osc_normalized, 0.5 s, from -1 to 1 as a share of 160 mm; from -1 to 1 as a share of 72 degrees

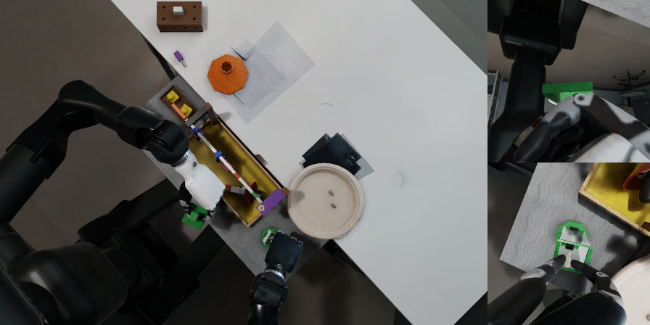R 432 -210 42, -5 3 -100, 82 57 -2, 6, tips -9 92 176, -14 122 186, -23 87 125, -40 84 125, -57 84 116. L 316 -23 167, -71 -37 -60, 45 -89 2, 16, tips 21 100 168, 22 143 173, 26 104 118, 46 107 114, 62 108 107. Camera 437 -63 1102, 6 8 -100, 80 -61 0

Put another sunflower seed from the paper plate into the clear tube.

[-0.001, 0.005, -0.008, 0.000, 0.000, 0.000, 0.97, 0.000, 0.000, 0.000, 0.000, 0.000, 0.000, 0.000, 0.000, 0.000, 0.000, 0.000, 0.000, 0.000, 0.000, 0.000, 0.000, 0.000, 0.000, 0.000, 0.000, 0.000, 1.00, 0.000, 0.000, 0.000, 0.000, 0.000, 0.000, 0.000, 0.000, 0.000, 0.000, 0.000, 0.000, 0.000, 0.000, 0.000]
